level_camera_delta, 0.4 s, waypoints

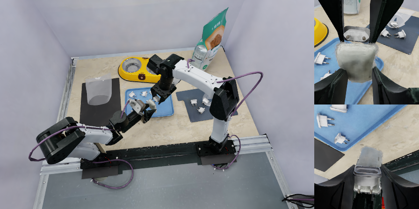R -11 720 434, -14 99 4, 75 14 -65, 39. L -42 746 400, 74 1 68, 68 0 -74, 34. Camera 889, -2 87 49, 100 2 0

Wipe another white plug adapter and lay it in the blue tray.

R501491500502499502461 L500502499499499501466
